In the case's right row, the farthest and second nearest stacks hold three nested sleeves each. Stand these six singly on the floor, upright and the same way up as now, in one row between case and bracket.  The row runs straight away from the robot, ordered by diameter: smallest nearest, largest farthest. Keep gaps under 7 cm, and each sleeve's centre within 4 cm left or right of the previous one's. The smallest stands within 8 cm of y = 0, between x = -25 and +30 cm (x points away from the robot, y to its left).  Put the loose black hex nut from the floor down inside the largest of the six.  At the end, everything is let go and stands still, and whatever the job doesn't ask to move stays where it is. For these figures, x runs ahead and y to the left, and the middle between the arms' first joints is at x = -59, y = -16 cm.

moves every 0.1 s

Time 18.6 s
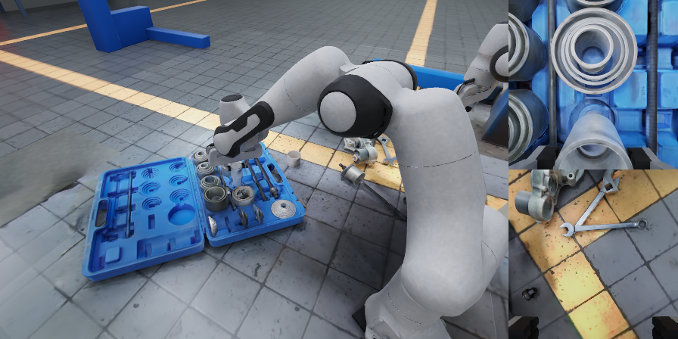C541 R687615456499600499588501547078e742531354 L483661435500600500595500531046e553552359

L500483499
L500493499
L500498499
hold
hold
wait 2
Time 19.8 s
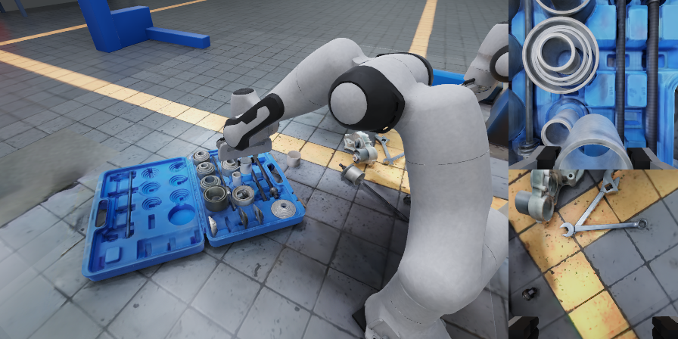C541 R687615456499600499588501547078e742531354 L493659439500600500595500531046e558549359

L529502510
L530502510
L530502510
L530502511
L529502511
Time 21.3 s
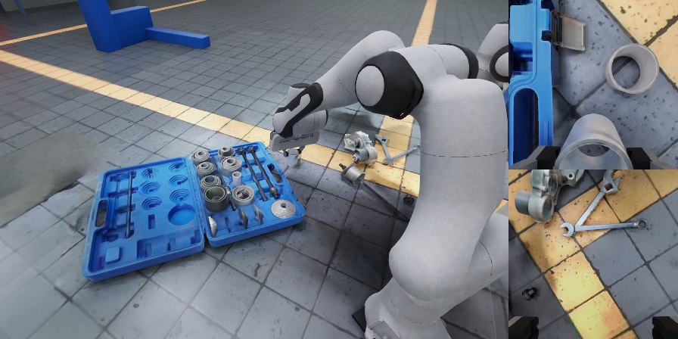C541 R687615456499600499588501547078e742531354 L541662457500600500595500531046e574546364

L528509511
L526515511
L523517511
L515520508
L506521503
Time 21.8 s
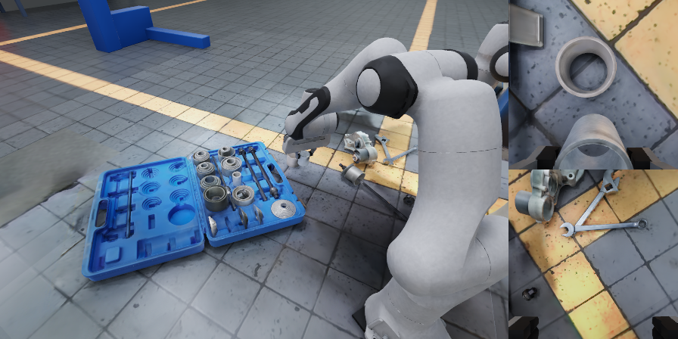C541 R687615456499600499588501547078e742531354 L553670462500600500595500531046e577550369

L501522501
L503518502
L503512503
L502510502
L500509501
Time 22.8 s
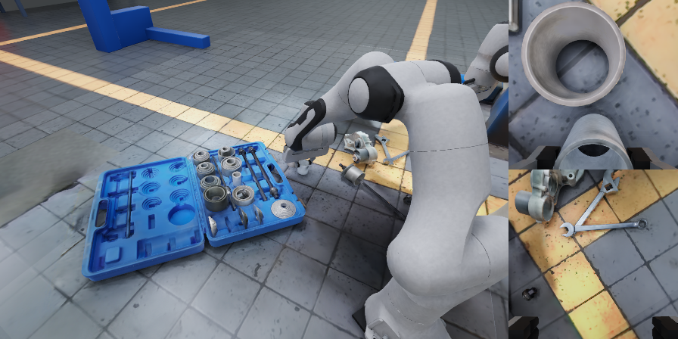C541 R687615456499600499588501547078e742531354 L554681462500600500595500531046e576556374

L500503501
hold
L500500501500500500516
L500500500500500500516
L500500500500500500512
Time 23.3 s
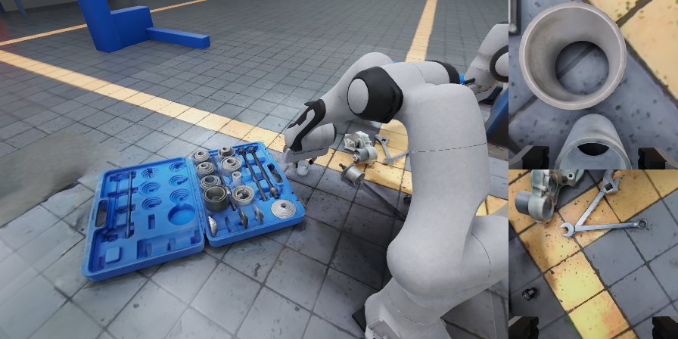C541 R687615456499600499588501547078e742531354 L554682462500600500595500531063e576556374

hold
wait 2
L500492500
L500484500
L498472498
L495468497
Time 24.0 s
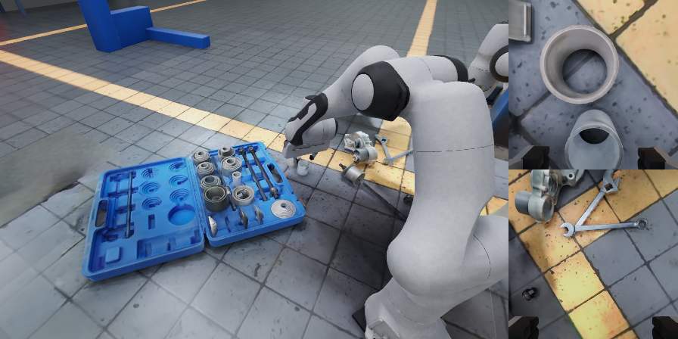C541 R687615456499600499588501547078e742531354 L553674462500600500595500531062e576552371

L486471494
L480476491
L472487488
L470493487
L469498488
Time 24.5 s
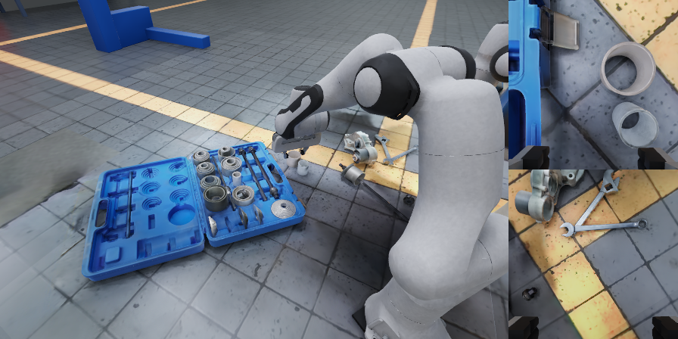C541 R687615456499600499588501547078e742531354 L540665457499600500595501531062e573547365

L470498488500500499494
L470498488500500499494
L469498488500500499494
L468498488
L469498489
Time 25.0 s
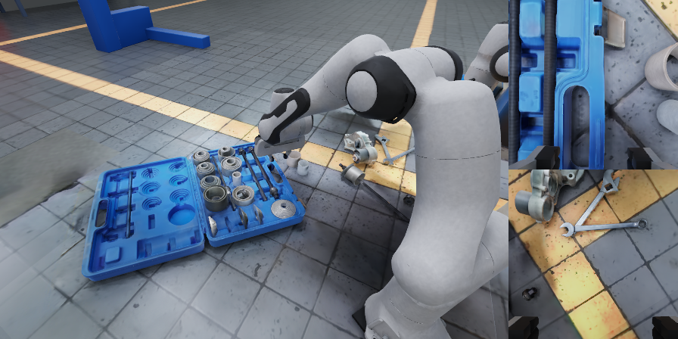C541 R687615456499600499588501547078e742531354 L523664450500600500595500532047e567547362

L469499489
L469500490
L468500490
L469499490
L469499489
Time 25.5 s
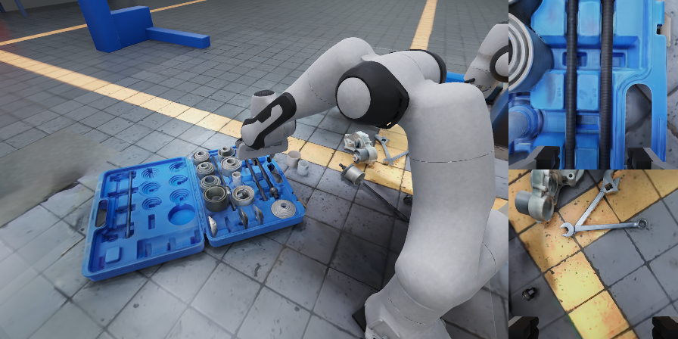C541 R687615456499600499588501547078e742531354 L506663444500600500595500532047e561548360

L468499489
L468500489
L471499491
L477499493
L481499495
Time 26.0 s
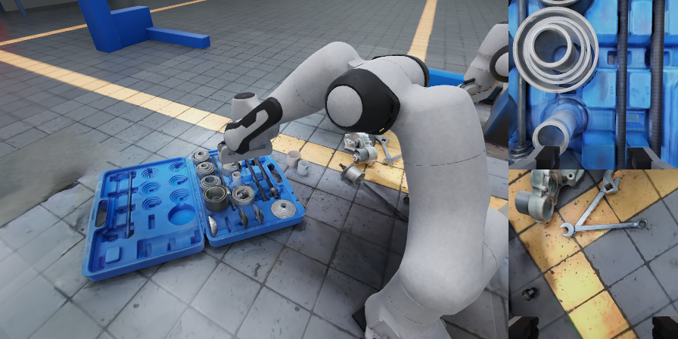C541 R687615456499600499588501547078e742531354 L491662438500600500595500532047e556550359

L485500496
L487501497
L490500497
L492500498
L493500498
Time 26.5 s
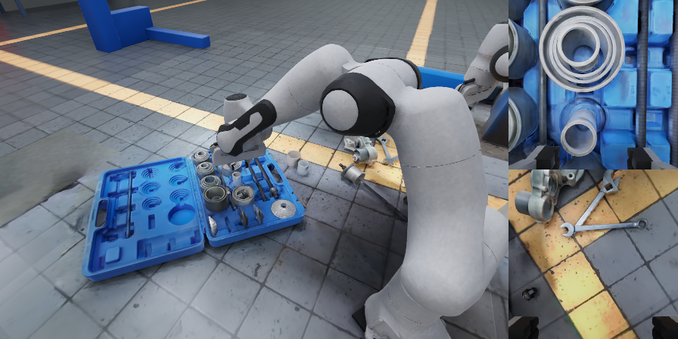C541 R687615456499600499588501547078e742531354 L486662436500600500595500532047e554552359

L493500499
L493500499
L493500499
L495500499
L498501500
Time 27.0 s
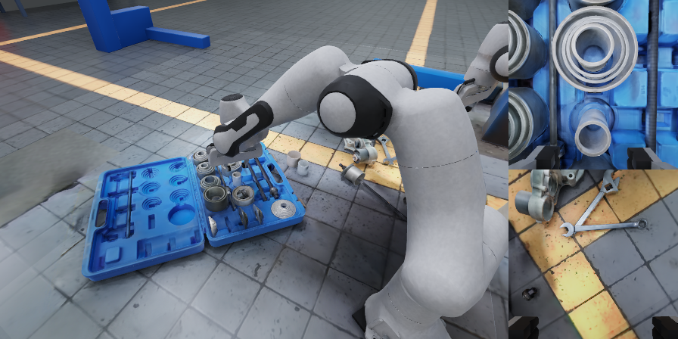C541 R687615456499600499588501547078e742531354 L483662435500600500595500532047e552552359

hold
hold
hold
L500505501
L500510501
L499515501
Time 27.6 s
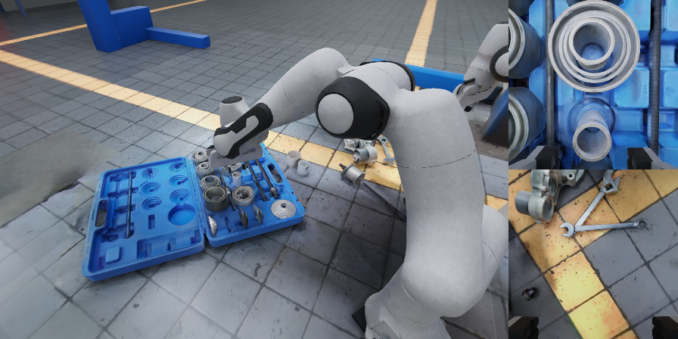C541 R687615456499600499588501547078e742531354 L483665435501600499595500532047e552554359

L499516501
L499515501
L499515501
L499513501
L499511501
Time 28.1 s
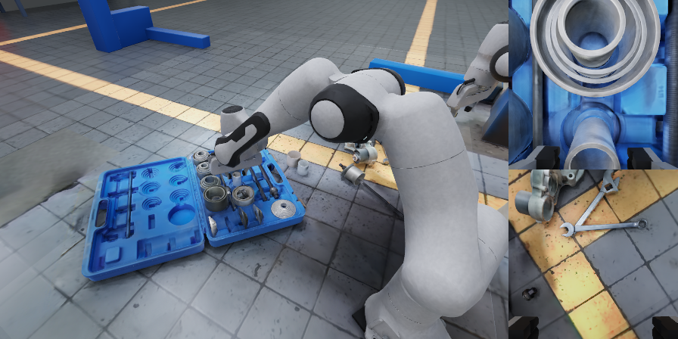C541 R687615456499600499588501547078e742531354 L483673435501600499595500532047e550557362

L500505500
hold
L500499500500500500494
L500499500500500500494
L500499500500500500489
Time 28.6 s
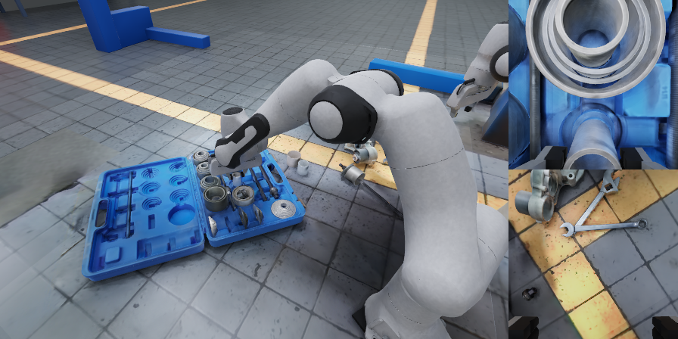C541 R687615456499600499588501547078e742531354 L483674435500600499595500532037e550558362

L500499500500500500489
L500500500500500500489
L500500500500500500489
L500500500500500500494
L500500500500500500494
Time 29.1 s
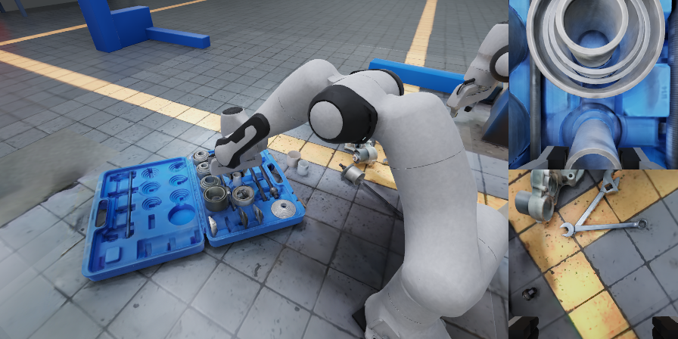C541 R687615456499600499588501547078e742531354 L483674435500600499595500532034e550557362

L500494500500500500494
L500488500500500500504
L500477500
L500471499
L501474499
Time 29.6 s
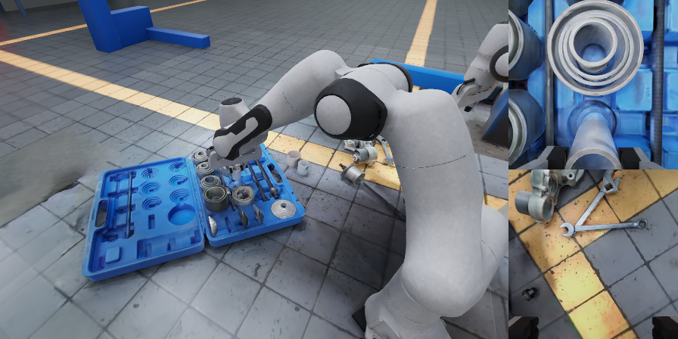C541 R687615456499600499588501547078e742531354 L483664435501600500595499532034e552554360

L501480499
L500492499
L500498499
hold
hold
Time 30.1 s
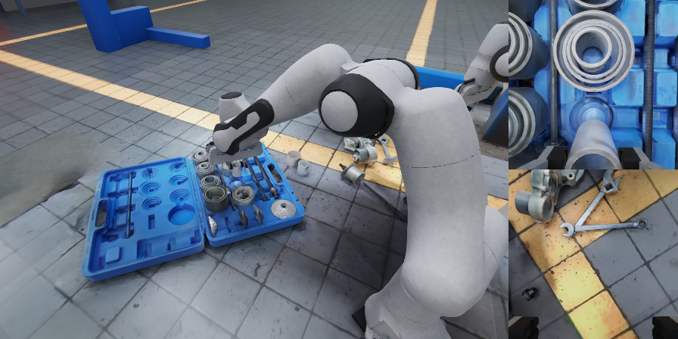C541 R687615456499600499588501547078e742531354 L483661435501600500595499532034e553551358

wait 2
L507500500
L515501501
L528501501
L534501500
L536501499
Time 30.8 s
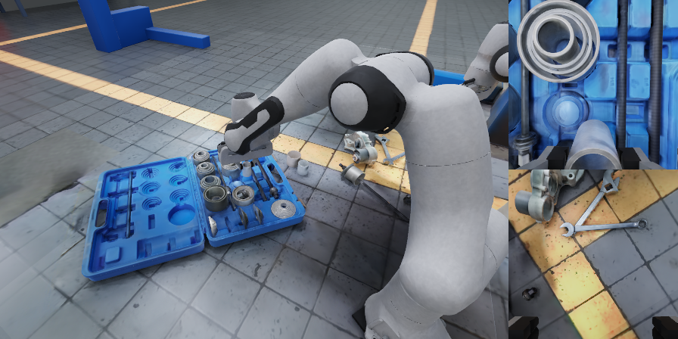C541 R687615456499600499588501547078e742531354 L495661435501600499595500532034e558548357

L535501499
L535501500
L535501500
L535501500
L534501500
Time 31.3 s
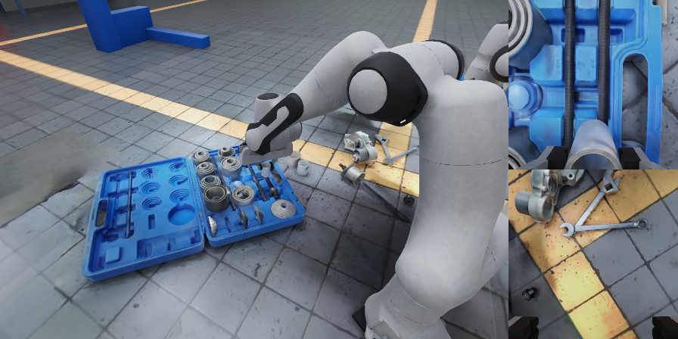C541 R687615456499600499588501547078e742531354 L513662436501600499595500532034e565543355

L534501500
L535501500
L535501499
L534501499
L534501500
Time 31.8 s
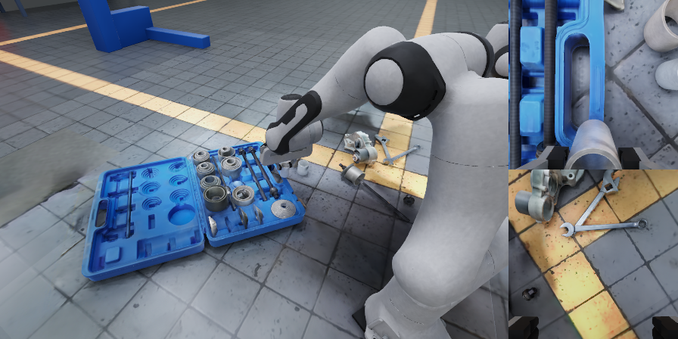C541 R687615456499600499588501547078e742531354 L532663436501600499595500532034e572539354

L534502500
L535502500
L534501500
L534500500
L534501500
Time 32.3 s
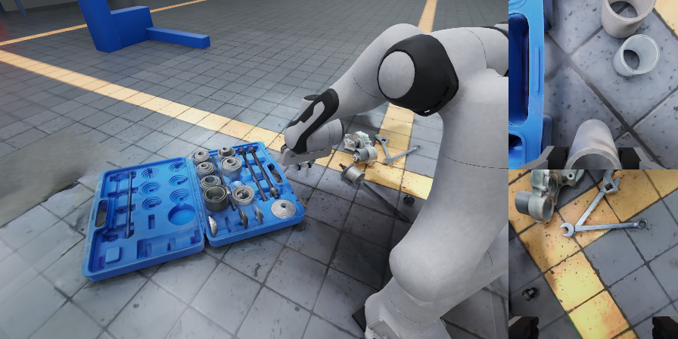C541 R687615456499600499588501547078e742531354 L550664437501600499595500532034e577537353

L534505500
L534508500
L532509500
L522518501
L512524501
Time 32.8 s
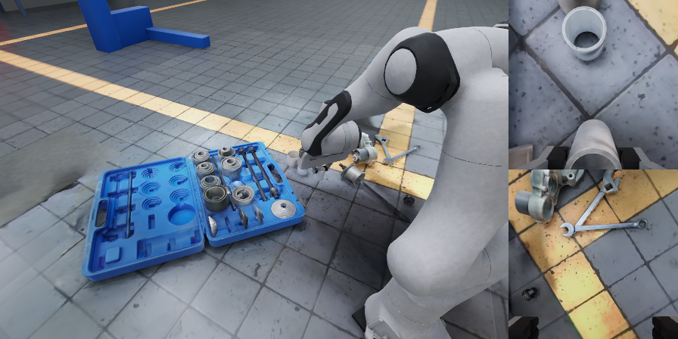C541 R687615456499600499588501547078e742531354 L565670437501600499595500532034e581538355

L505526501
L506518501
L505510502
L502509501
L499510501
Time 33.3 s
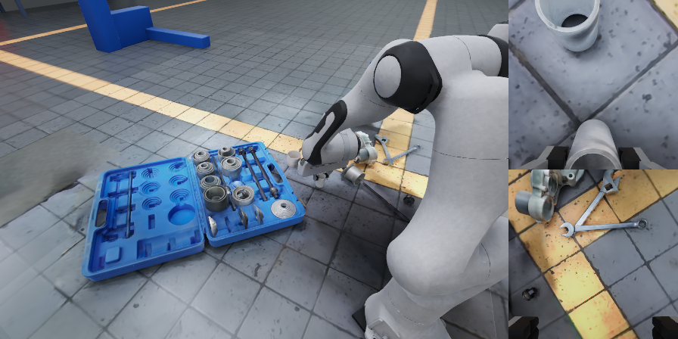C541 R687615456499600499588501547078e742531354 L567679437501600499595500532034e580542361

L500509501
L500507501
L500504501
L500505501
L500507501
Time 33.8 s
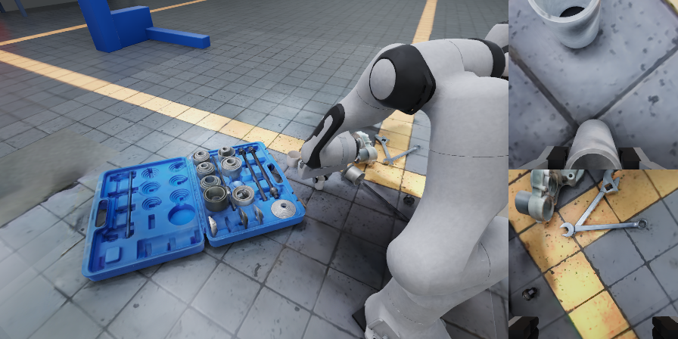C541 R687615456499600499588501547078e742531354 L567681437501600499595500532034e580543363

L500507501
L500504501
hold
L500502500500500501516
L500501500500500501516
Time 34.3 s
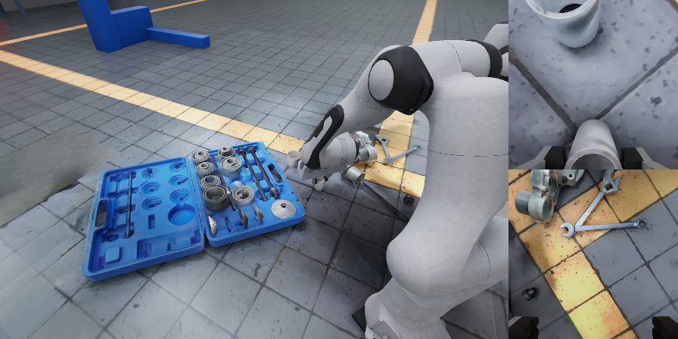C541 R687615456499600499588501547078e742531354 L567682437500600499595500532044e580544363

L500501500500500500512
hold
hold
hold
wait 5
L500492500
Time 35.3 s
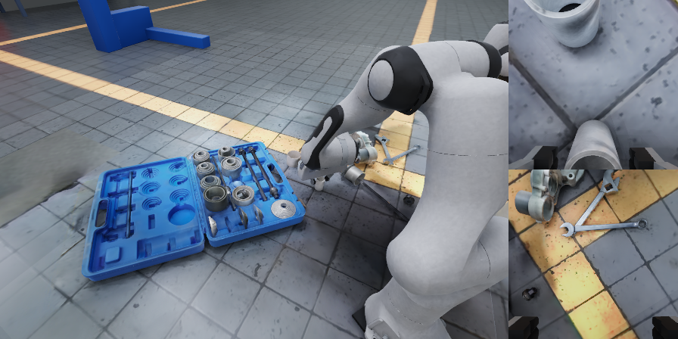C541 R687615456499600499588501547078e742531354 L567682437500600500595500532050e580544363

L500485500
L498473500501500500500
L497468500
L489469502502500501500
L483474506
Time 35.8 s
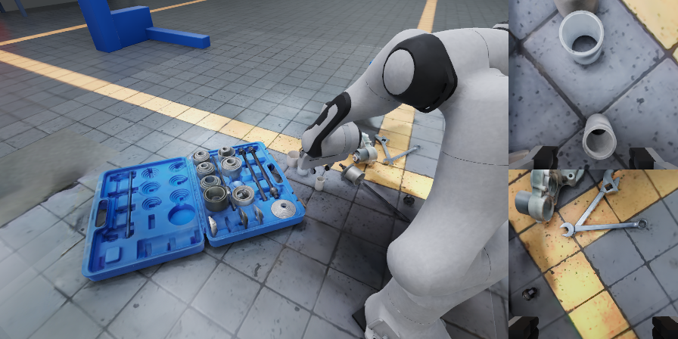C541 R687615456499600499588501547078e742531354 L564668438499600502595500532050e581538355

L474486510501500501500
L469493513501500501500
L469497513502500500500
L469499513
L469500514501501500500
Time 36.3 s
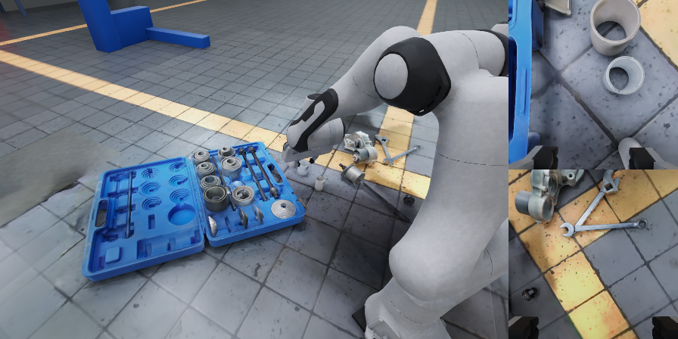C541 R687615456499600499588501547078e742531354 L548664444499600505595500532050e576539356

L469500515502501501500
L469501514502500501507
L468500513502500501507
L468500514501500501505
L469501514
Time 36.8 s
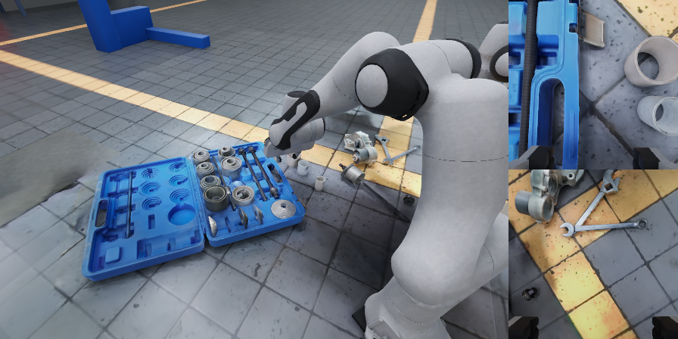C541 R687615456499600499588501547078e742531354 L532663451497600508595500531055e570544360

L469501515501500500500
L468500514502500500500
L468500513502500501500
L469500514
L469500515501500501500
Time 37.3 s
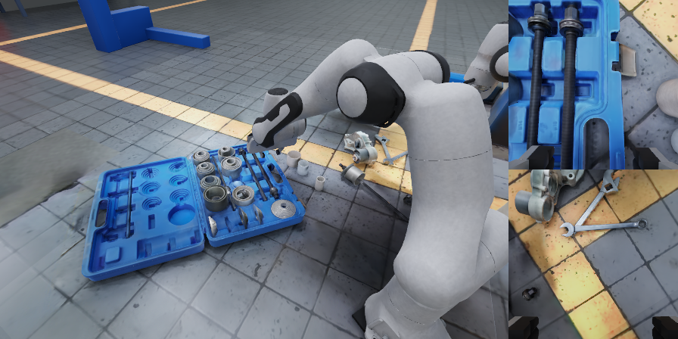C541 R687615456499600499588501547078e742531354 L515663457496599511595500532055e563550364

L467501514502500500500
L467501513
L469500514501500500500
L469500516502500501500
L469500515
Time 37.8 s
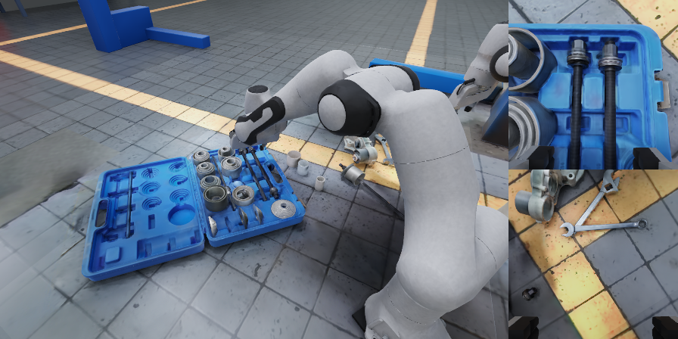C541 R687615456499600499588501547078e742531354 L498663464495599514595500532055e556559367

L469501513
L468500514501500500500
L469500516502500501500
L469501514
L472501513501501500500
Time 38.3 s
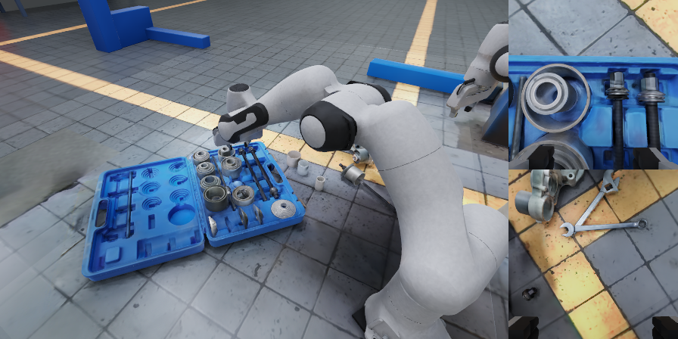C541 R687615456499600499588501547078e742531354 L482662470494598517595500532055e549570371

L476499512501501500500
L480500510501500500500
L485501508
L488501507501500501500
L490500505
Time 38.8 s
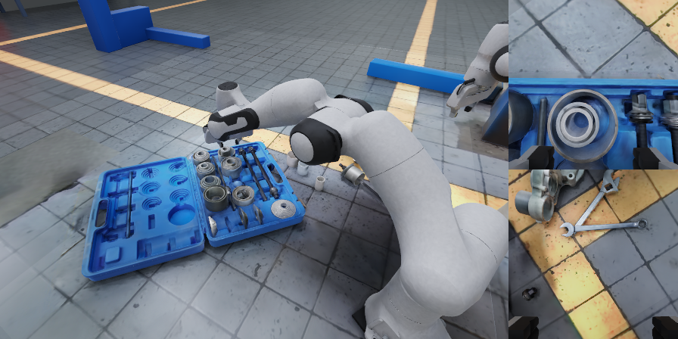C541 R687615456499600499588501547078e742531354 L473662474494598519595500532055e545580372

L495501503
L496501503
L495501504
L493501504
L492501503
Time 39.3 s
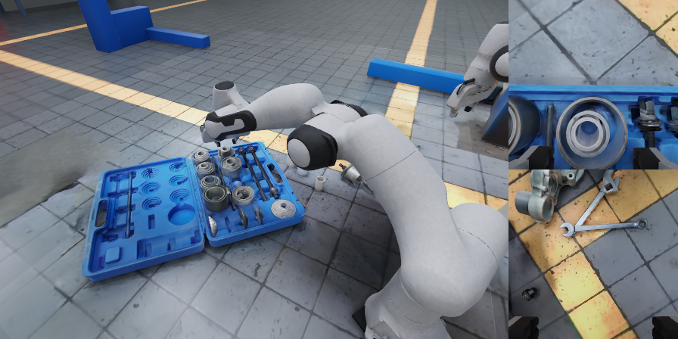C541 R687615456499600499588501547078e742531354 L470662475494598519595500532055e544584373

L493501503
L496501503
L499501502
hold
hold
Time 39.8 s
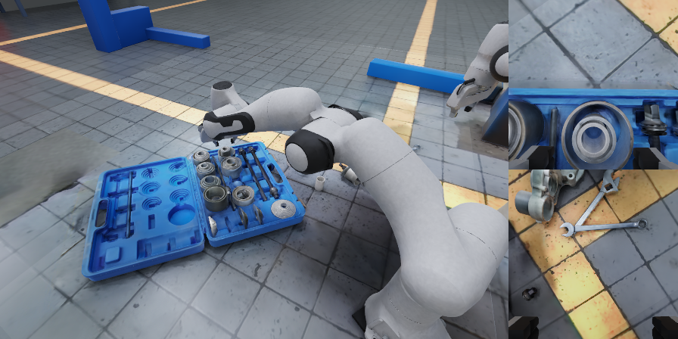C541 R687615456499600499588501547078e742531354 L468662476494598519595500531055e543587374

hold
L500507502
L500513503
L499519504
L498518504
L498515504
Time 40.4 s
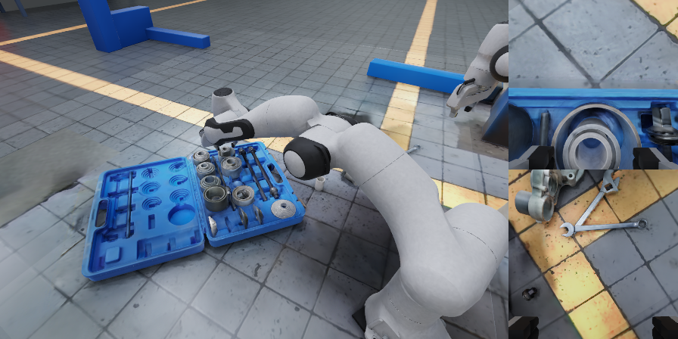C541 R687615456499600499588501547078e742531354 L468669477494598519595500531055e543593375

L498513504
L499507502
hold
L500498500500500500494
L500500500500500500494
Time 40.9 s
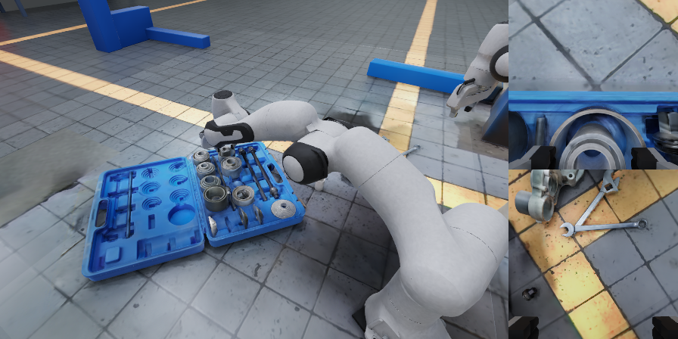C541 R687615456499600499588501547078e742531354 L468672478494598519595500531049e542596375

L500501500500500500489
L500500500501500500489
L500500500501500501494
L500500500500500500489
L500500500500500500494
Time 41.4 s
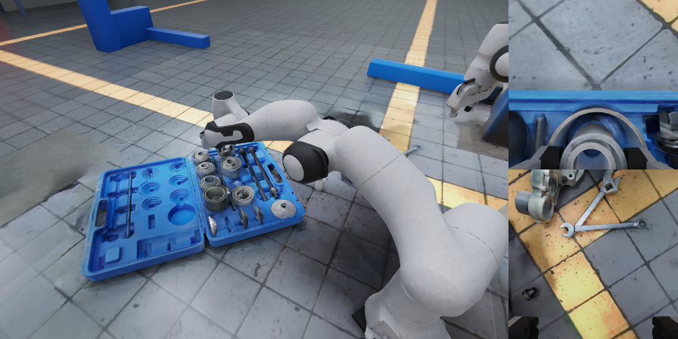C541 R687615456499600499588501547078e742531354 L468672478494598519595500531042e542595375

L500500500500500500494
L500495500500500500494
L500491500500500500504
L500481500
L500476499
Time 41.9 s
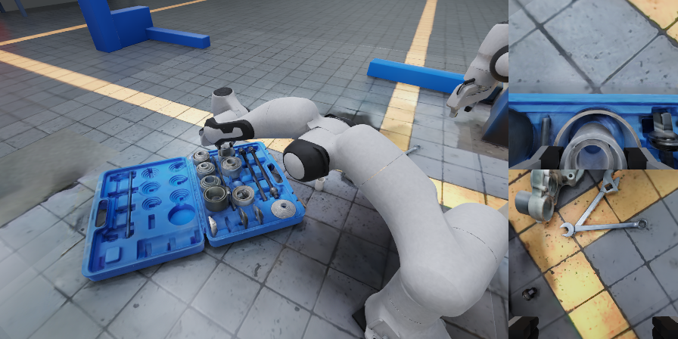C541 R687615456499600499588501547078e742531354 L468667478494598520595500531042e543593375

L501473499
L500474499
L500481499
L500485499
L500494499
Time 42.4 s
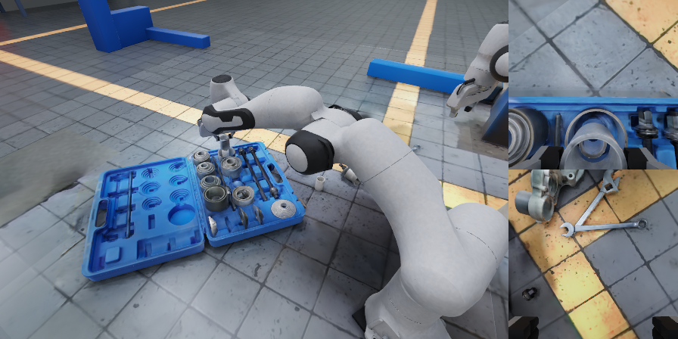C541 R687615456499600499588501547078e742531354 L468657478494598520595500531042e543587374

L500498500
hold
hold
L500498500
hold
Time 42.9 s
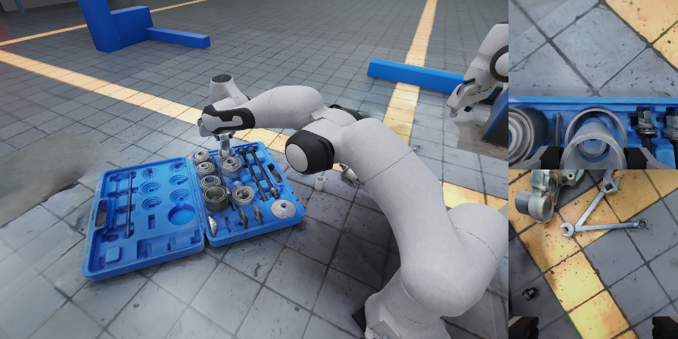C541 R687615456499600499588501547078e742531354 L468657478494598519595500531042e543587374

hold
hold
hold
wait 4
L506500498
L513501496
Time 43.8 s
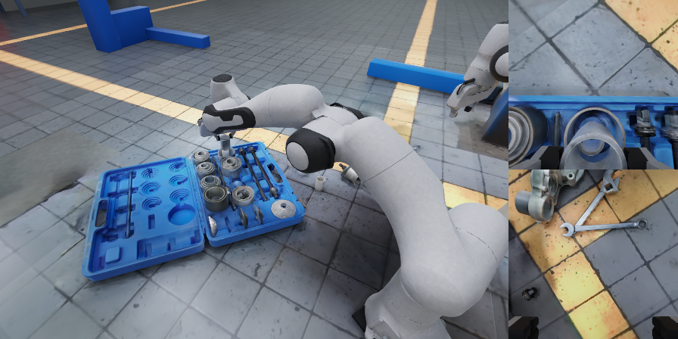C541 R687615456499600499588501547078e742531354 L469656477494598519595500531042e544584373

L526501493
L533501490500501500500
L532502489
L530502488
L530503489500501501500
